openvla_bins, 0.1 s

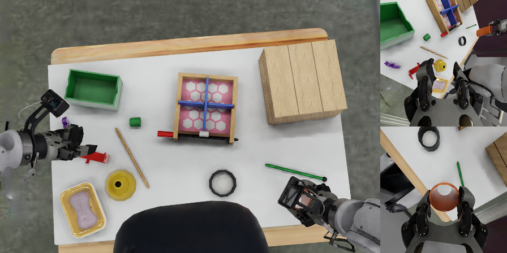R 263 177 1220, -45 -11 88, 50 -85 15, 61. L -245 40 1166, 72 -5 70, 65 41 -64, 44. Camera 1345, 0 -17 -99

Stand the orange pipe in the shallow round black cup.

116 127 128 128 128 128 94 122 123 134 130 119 139 94
